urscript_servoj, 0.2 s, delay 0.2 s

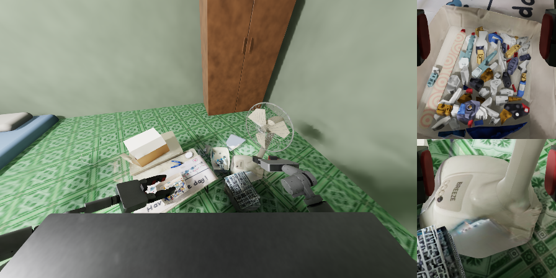R joints 103 -89 72 90 -12 -58 -158, 692 -423 151, 73 -3 -68, -2 -100 2, 106. L joints -57 -33 121 -106 10 -9 -36, 499 292 122, 53 -62 -58, -75 -66 1, 106. Torso joints 237. Base. Camera 134 -1 923, 71 1 -70, 0 -100 -1
servoj([1.8012, -1.5538, 1.2538, 1.5695, -0.2131, -1.0172, -2.7610]) # right
rq_move(0) # right
servoj([-0.9891, -0.5679, 2.1093, -1.8487, 0.1757, -0.1564, -0.6219]) # left
rq_move(0) # left
set_torso([0.237])
set_base([0.000, 0.000, 0.0000])

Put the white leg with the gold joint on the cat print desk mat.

set_base([0.020, -0.004, -0.0091])
